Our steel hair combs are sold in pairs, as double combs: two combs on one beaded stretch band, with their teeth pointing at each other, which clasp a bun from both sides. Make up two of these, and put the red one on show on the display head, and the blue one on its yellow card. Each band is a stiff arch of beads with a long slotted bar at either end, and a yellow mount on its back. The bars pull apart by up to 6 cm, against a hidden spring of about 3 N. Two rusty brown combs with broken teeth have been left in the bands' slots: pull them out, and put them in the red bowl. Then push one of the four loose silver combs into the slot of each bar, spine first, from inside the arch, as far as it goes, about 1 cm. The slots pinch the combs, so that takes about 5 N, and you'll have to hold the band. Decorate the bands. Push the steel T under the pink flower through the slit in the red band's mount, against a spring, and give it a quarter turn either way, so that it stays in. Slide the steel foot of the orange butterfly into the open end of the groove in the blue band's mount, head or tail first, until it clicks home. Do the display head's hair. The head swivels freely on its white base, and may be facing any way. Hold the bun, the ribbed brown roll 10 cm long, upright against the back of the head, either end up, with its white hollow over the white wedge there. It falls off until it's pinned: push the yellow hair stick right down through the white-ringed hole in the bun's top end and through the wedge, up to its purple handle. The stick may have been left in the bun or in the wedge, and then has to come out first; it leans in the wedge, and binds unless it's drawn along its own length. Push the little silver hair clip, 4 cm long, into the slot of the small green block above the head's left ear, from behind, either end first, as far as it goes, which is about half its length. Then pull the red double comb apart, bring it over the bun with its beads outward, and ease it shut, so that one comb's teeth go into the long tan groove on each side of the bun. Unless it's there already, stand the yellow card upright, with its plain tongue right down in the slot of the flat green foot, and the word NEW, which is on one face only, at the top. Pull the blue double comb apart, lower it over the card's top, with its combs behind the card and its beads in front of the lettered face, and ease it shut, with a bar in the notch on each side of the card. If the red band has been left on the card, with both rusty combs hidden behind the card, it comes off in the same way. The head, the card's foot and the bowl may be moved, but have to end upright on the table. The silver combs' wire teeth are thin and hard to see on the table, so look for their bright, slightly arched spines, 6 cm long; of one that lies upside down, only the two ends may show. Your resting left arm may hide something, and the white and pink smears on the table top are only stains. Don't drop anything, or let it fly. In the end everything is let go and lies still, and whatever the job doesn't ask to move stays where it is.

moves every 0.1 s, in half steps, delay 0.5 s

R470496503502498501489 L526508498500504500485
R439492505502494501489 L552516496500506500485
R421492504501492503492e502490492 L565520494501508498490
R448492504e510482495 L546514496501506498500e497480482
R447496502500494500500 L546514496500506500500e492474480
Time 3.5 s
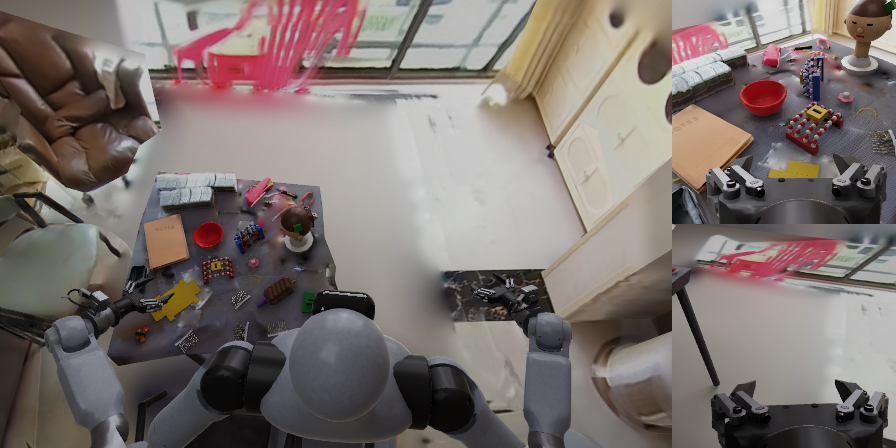C559 R620797379475559577595499531090e613754235 L367793372543558569583503445090e388753247

R436494504502492501500 L558520492497510501500
R421492504503492503500 L568520493499510497500
R448492504e513480498 L546512496500506500500
R446492505502494501500e523472501 L546514496500506500500
R434496502501492498500 L556516495500508500500e503494490
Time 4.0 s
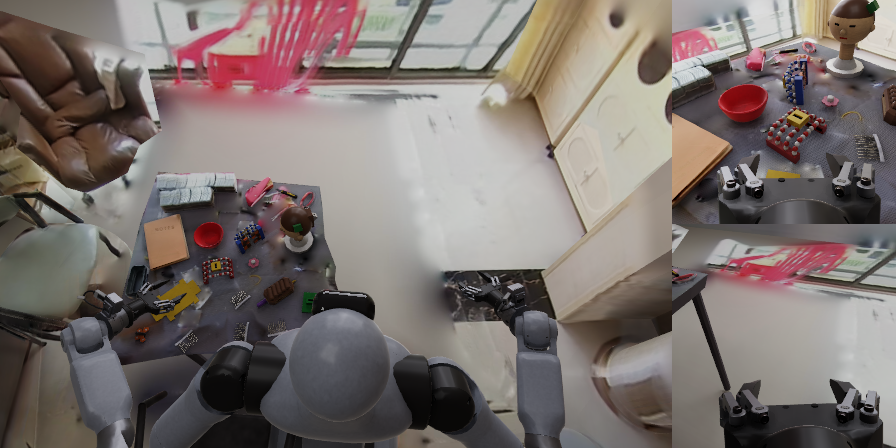C559 R606795380472558577594499535079e613753234 L378797371547557567580503441076e390753244

R420492501501492503500 L565520494499510497500e506496489
R446490503501494503500e516482508 L546514494499506497500
R446490505503494503500e524476510 L546514496501506498500
R436496502502492501500 L556516497502508501500
R420494501501492503500 L566518497501508498500
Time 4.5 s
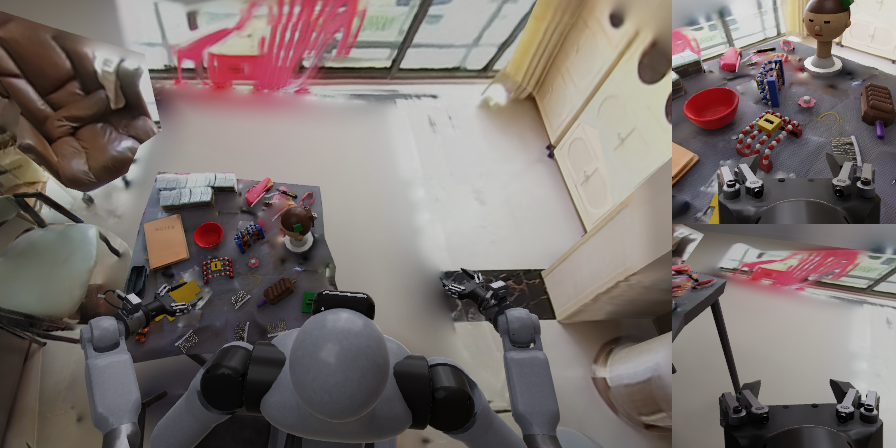C559 R591794381467556576592500540079e615750234 L392801370552557564576503435076e391752241

R446490503 L547510499501506498500
R444490503504494501500e527476519 L545510498500506500500
R435492506504494501500e535470528 L556514497500508500500
R420494499500490500500 L569518495501510498500
R445492501501494503500 L545512498501506498500
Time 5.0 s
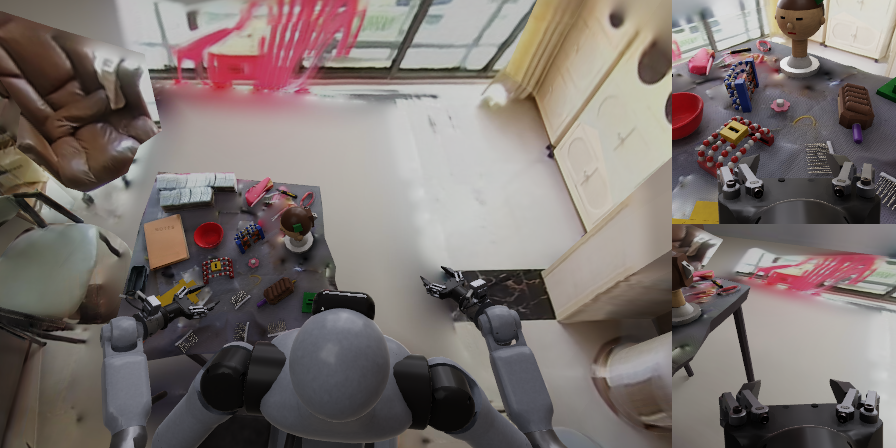C559 R575792382463554575590501544079e619748237 L406805369557557560572502431076e393753239

R446490503503494503500 L545510498501506498500
R436492504504494501500e527488540 L556514497503506499500
R427488504504492501500e530484550 L564516496501508498500
R445492501500492500500 L547512497501506498500
R455494502501496503500 L538508500503506499500
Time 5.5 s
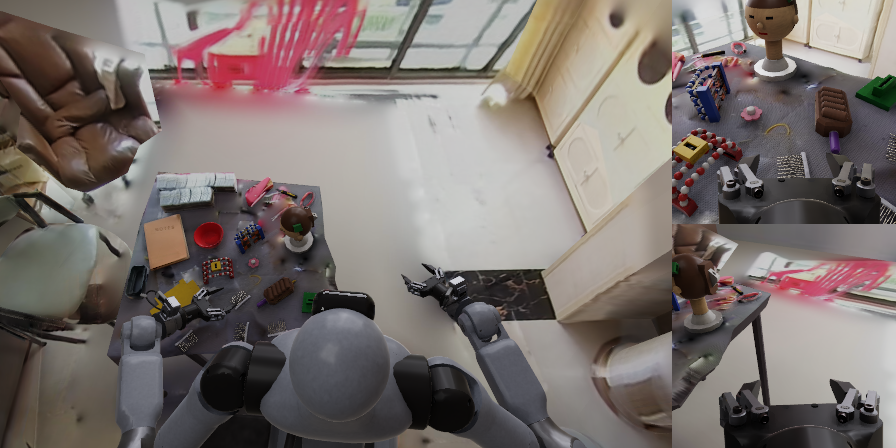C559 R560790383458553574587501549079e623746243 L418809368561556556568501426076e395754239

R459492503502496501500e513496532 L534508499
R460494501e518488533 L532508498501504498500
R468492502502496501500 L528506499
R473496499 L521504499500504500500
R480496502 L519504500
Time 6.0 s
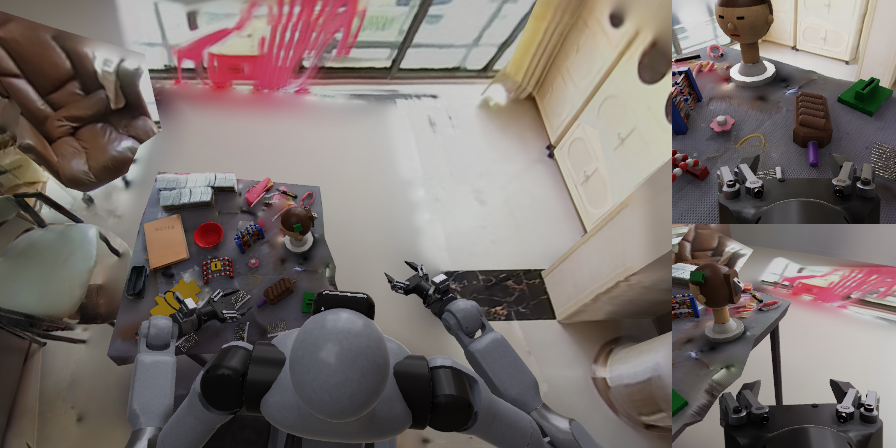C559 R547789384455551573585501552079e627746251 L430812367564555553564501423076e396756239

R483496501502498501500e514484521 L515504501
R483494501e519476525 L515502501
R485498499 L515502501500502500500
R483496501 L515502501
R487498502e508492515 L510502501
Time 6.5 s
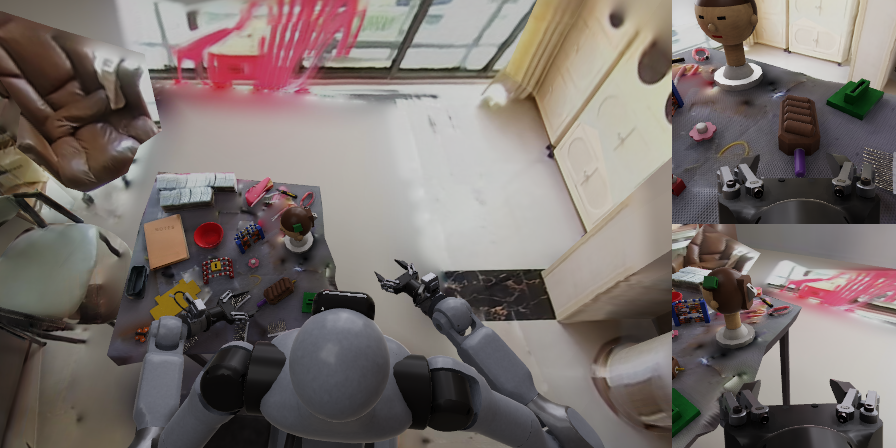C559 R540788384453550573584501554079e628747257 L436814366566555552561501421076e397757239

R494498500e510486514 L506500500
hold
hold
hold
hold
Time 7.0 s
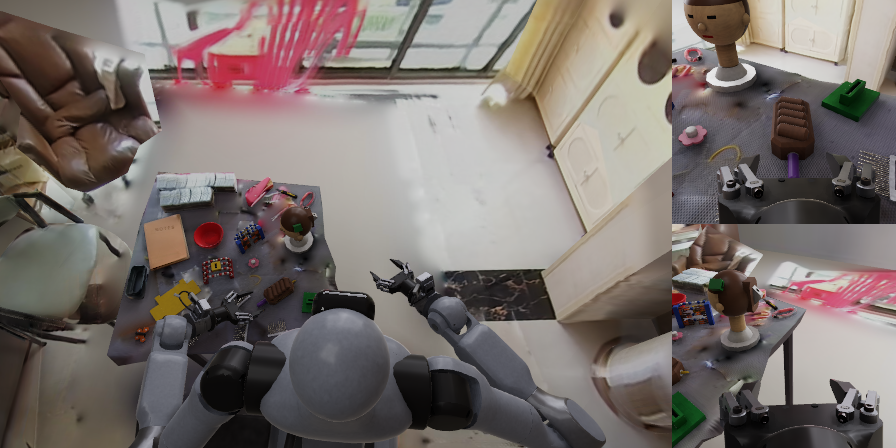C559 R537787385452549573584501554079e630746260 L439815366566555551560500420076e397758240

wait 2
R470496503502496501500 L513512511
R439492505502492501500 L529526522
R422486506503492503500 L537530527
R448488506503496503500e492524537 L525520519
R448490504503496503500e495516542 L517512512
R439492505504494501500 L511512512
R423490504503492503500 L513512511
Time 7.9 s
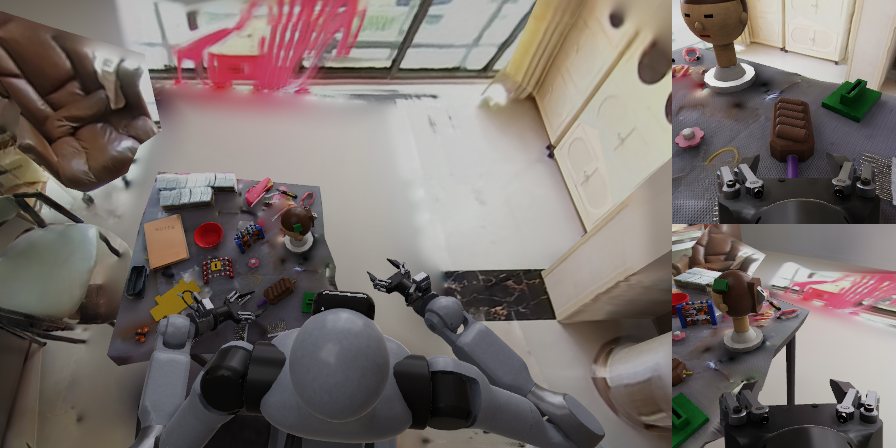C559 R531787385450549571582501557079e629748264 L442817368566555551561501420076e398759241

R450492505 L510508509
R451492507502496501500e490514549 L506506506
R439492507502494501500e486516563 L503504505
R427490505503492503500 L503504503
R448494504 L501504503
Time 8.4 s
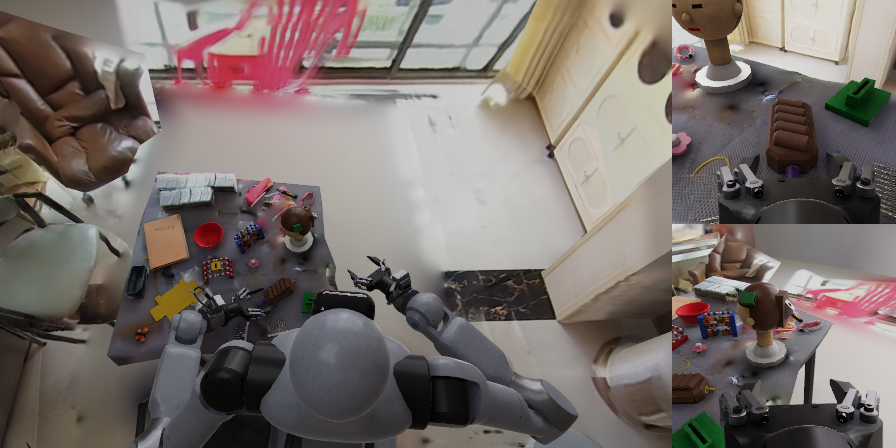C559 R515785386446546570580501561079e624759274 L447821372566555551560501420076e398763245

R459496503502496501500e491504546 L499502502500502500470
R462494507e498494552 L499502502500502500470
R467496506503496499500 L499500502500500500479
R468496502 L500500500501500498488
R476498503502498501500 L500500500500500500488
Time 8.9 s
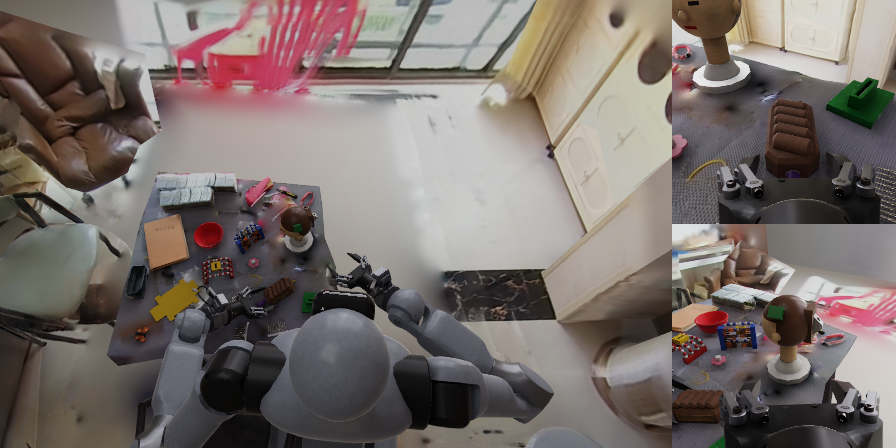C559 R501783387442544569577501564079e618766285 L448822373566555551560501420076e399764246

R480498504e508480539 L500500500500500500488
R484498503e515472545
R489500503501496498500
R487500502
R486500504
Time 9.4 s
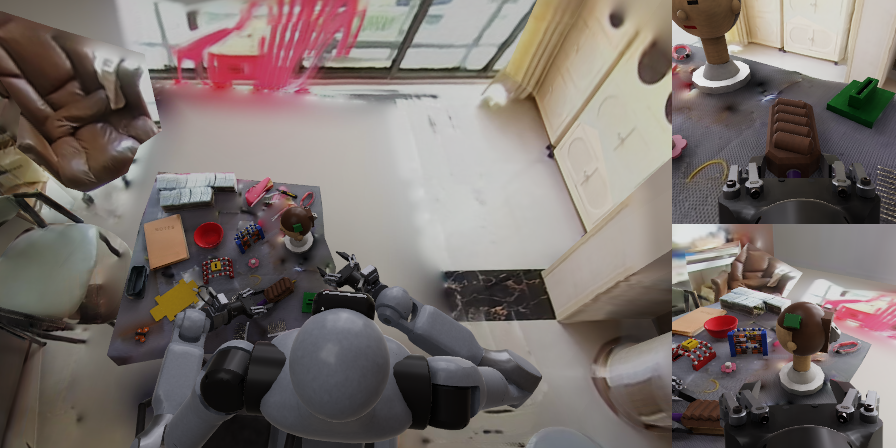C559 R493782387441543568575501566079e615767293 L448822373567555551560501420058e399764246

R487498502e505482531
R493498502e510478528
R501500504
hold
hold
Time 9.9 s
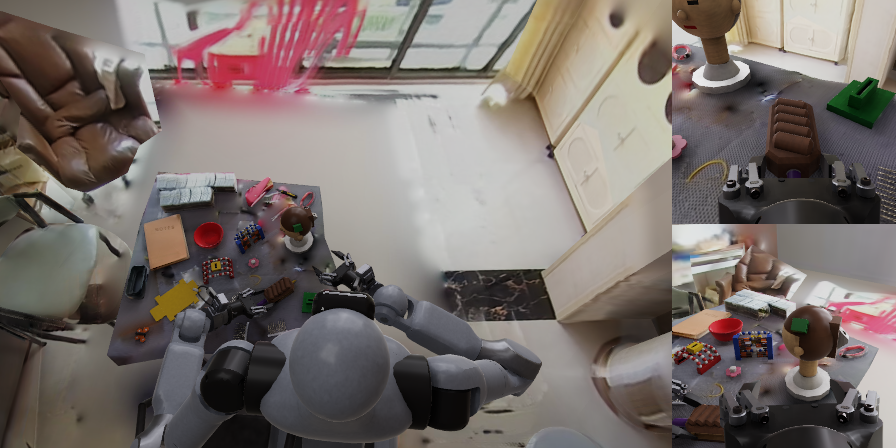C559 R489781388439543567575501567079e616764299 L448822373567555551560501420058e399764246

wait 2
L500460500
L500420500
L499436502
L500478500
hold
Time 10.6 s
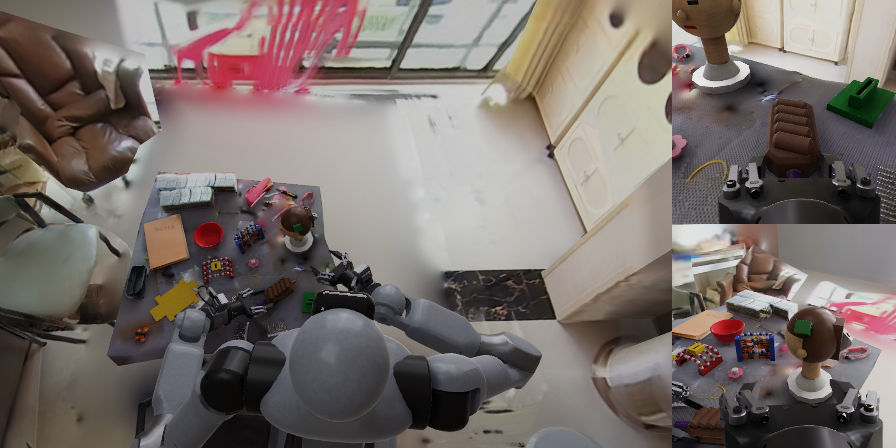C559 R488781388439543567574501567079e617762303 L448822373567555551560501420058e398764246

hold
hold
L498498499e497498501
L493498502499502504490e487492506
L484498503499506508490e472484514
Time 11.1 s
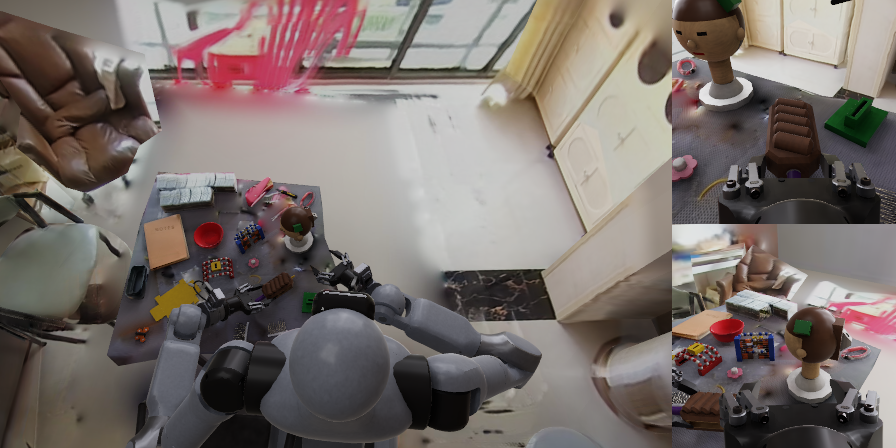C559 R488781388439543567574501567079e617762303 L448812373567555551560501420058e396762246

L475494506500508513490e462474521
L466492508499510516490e451466528
L461490510499514521490e441456538
L458486513499516523490e434446546
L456482519498518525490e431436555
L455476523499520529490e430426565
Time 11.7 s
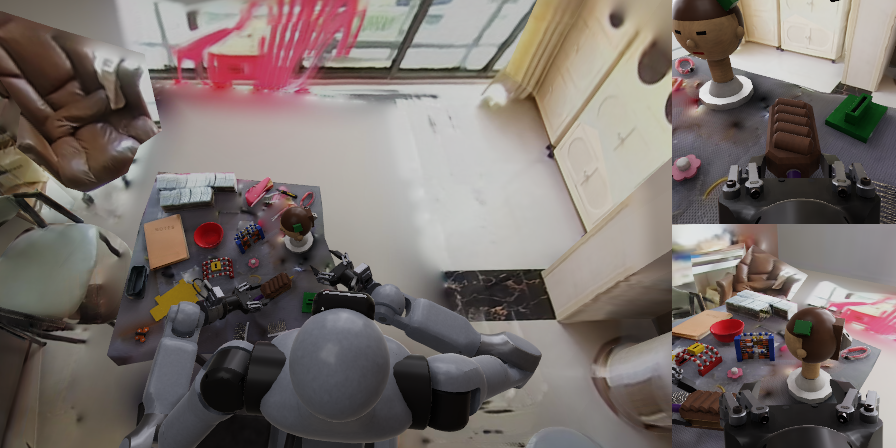C559 R488781388439543567574501567079e617762303 L445812374566558548557503418058e391758249

L455470527500522532490e434416573
L462464532500524532490e439406583
L467460537500524534490e447398592
L474456542501526536490e457392600
L485450546501528536490e471388606
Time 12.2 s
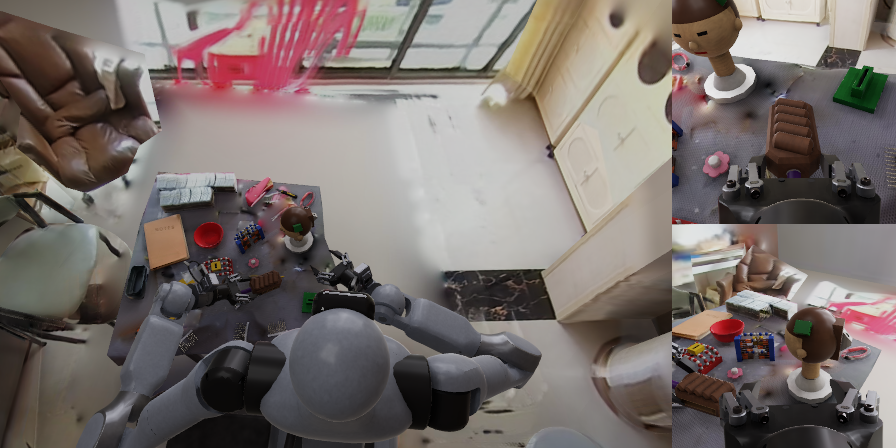C559 R488781388439543567574501567079e617762303 L435808378558572538542513410058e376743262

L498448546501528536490e485384611
L509446549501528536490e501382614
L522448547501530534490e516384617
L535450547503532535490e533386616
L543452543503532535490e549388613
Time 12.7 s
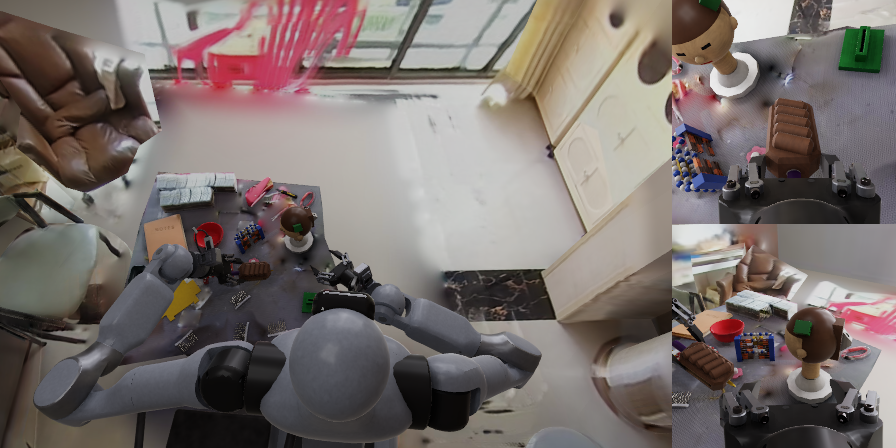C559 R488781388439543567574501567079e617762303 L428797387541588526514522403058e365717285

L557454538502532532490e565396610
L565462532502532532490e576406603
L572470526503532530490e586414596
L579476517501530528490e593424587
L578482511501530528490e600432579
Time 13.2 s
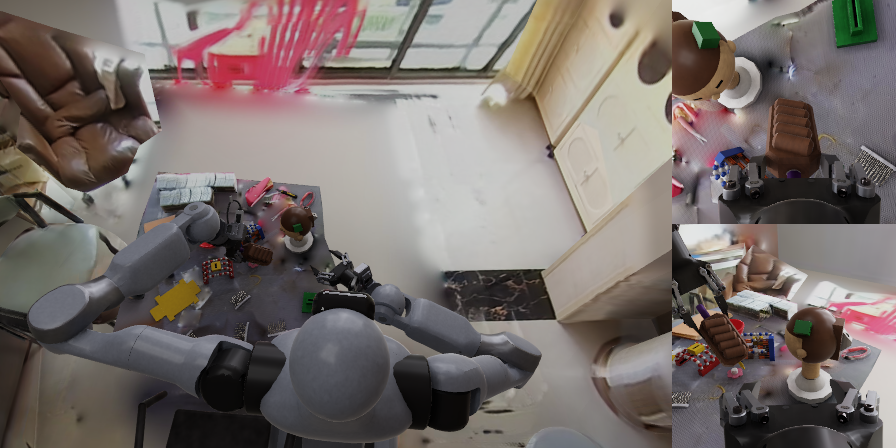C559 R488781388439543567574501567079e617762303 L435784399518596520480523405058e370689314

L578486505502528526490e602442567
L577492498501526521490e600452556
L574498493502524520490e594462548
L566502490503522518490e588470539
L559504488501520515490e580476531
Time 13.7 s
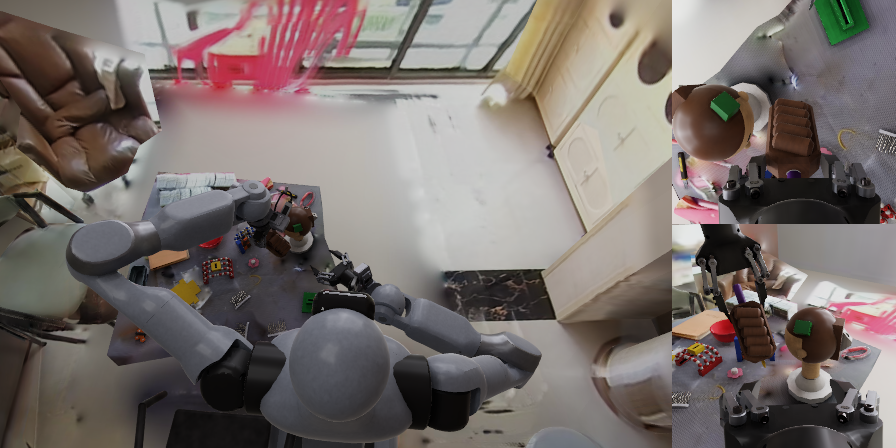C559 R488781388439543567574501567079e617762303 L454776404496598519449515415058e391667338

L548504488500516513490e570482523
L539504490501512511490e557488519
L528502492499510508490e541492511
L516502495499506504490e523496506
L506500500e508498502
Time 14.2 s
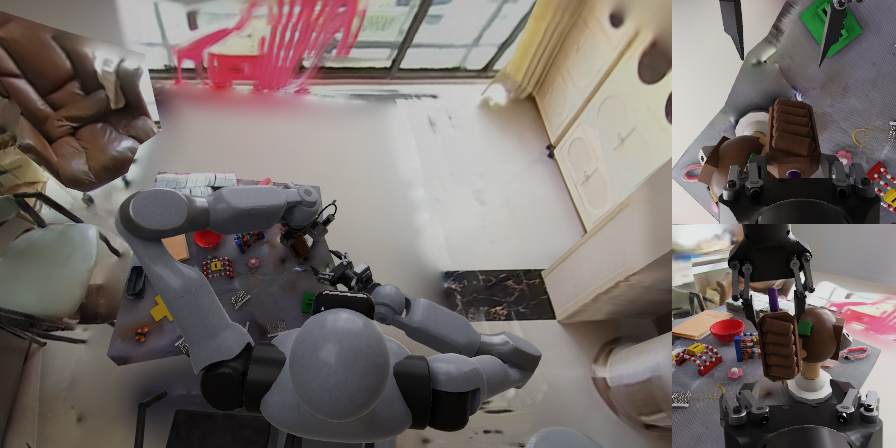C559 R488781388439543567574501567079e617762303 L471776402484596522431505428058e413657350

hold
hold
hold
hold
R483512513
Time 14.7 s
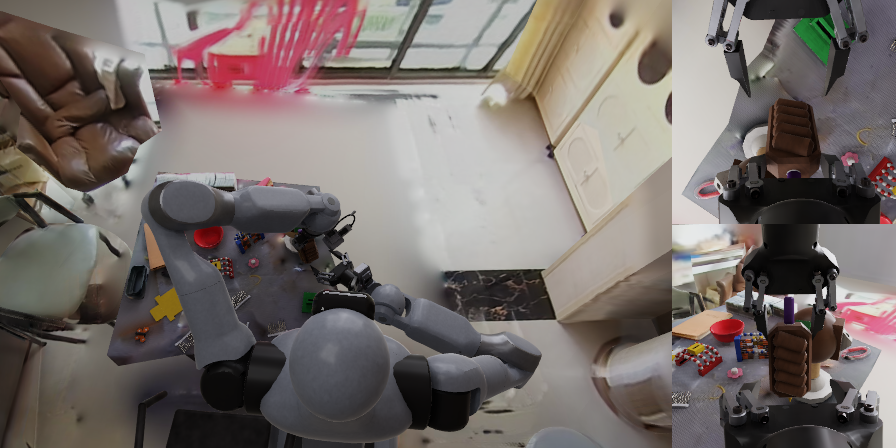C559 R488781388439543567574501567079e616763304 L477777400480595523426500433058e424655353

R470522526
R472524529e481500540
R479520525e491490541
R489512515
R490510511
R489508513
R489508513500498500500e499484527
R491506510e503478530
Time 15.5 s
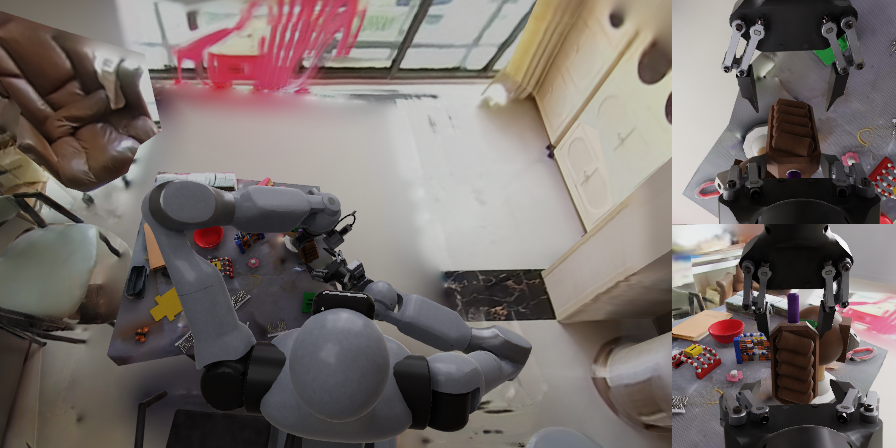C559 R483785393439543567574501567079e612764309 L477777400480595523426501433058e424655353

R496508511
R498508508
R494504506
R493504508e498488520
R496502507500500500464e500486519
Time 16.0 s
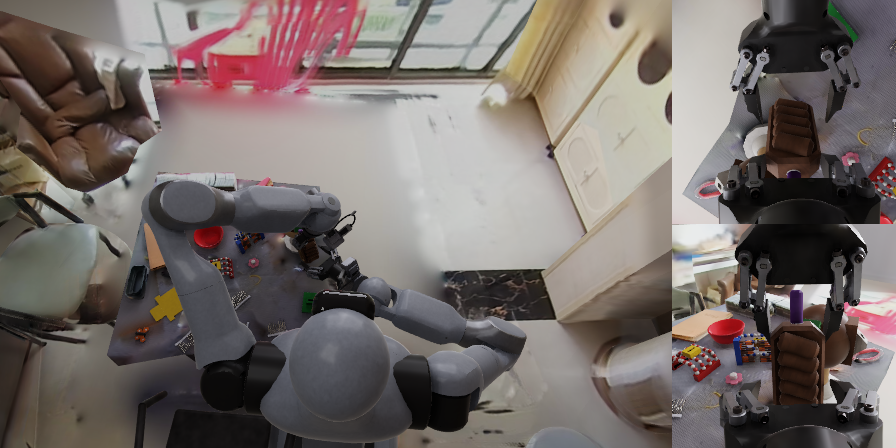C559 R480787396438543566574501568079e611763314 L477777400480595523426501433058e424655353

R501502504500500500464
R502500501500502500475
R501500498500500500486
R500500500500500500486
R500500500500500500486
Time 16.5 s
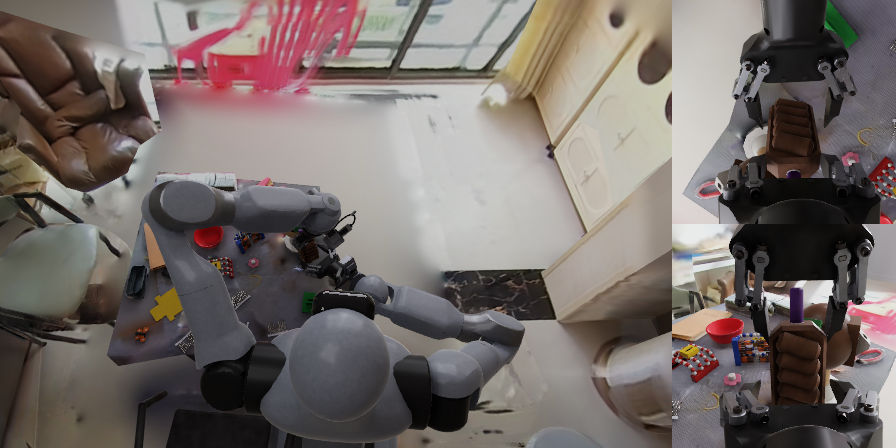C559 R478788397438543566574501568069e610761318 L477777400480595523426501433058e424655353

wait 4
L500500500500500500516
L500500500500500500516
L500500500500500500513
hold
hold
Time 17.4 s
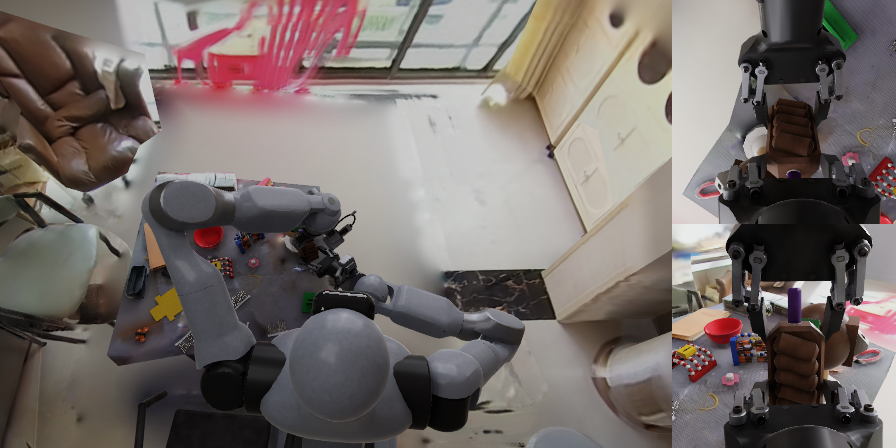C559 R478788398439543566574501567058e610760318 L477777400480595523425500433058e424655353

hold
hold
L506474496
L510448489
L517432487
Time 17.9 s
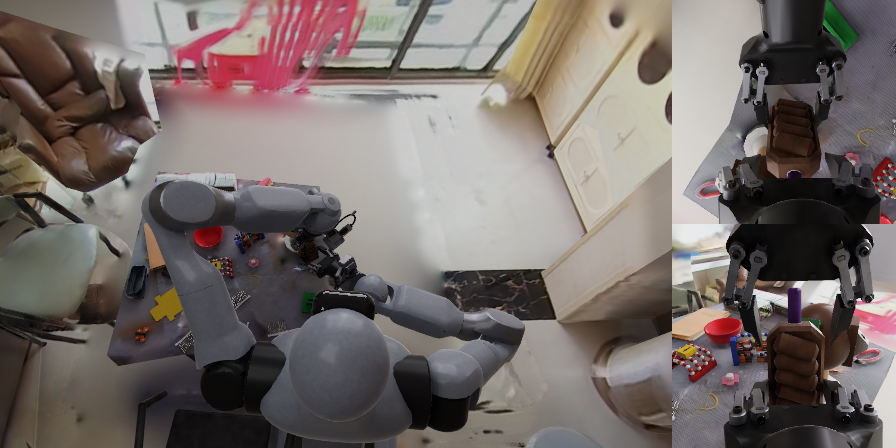C559 R478788398439543566574501567058e610760318 L478777400480595523426501433073e424653352

L516432484
L506432519497498495500
L498432552495494490500e490484480
L488450574496488488460e494496494
L483470577495488490460
L485486566492488491460
L485502566490488491460
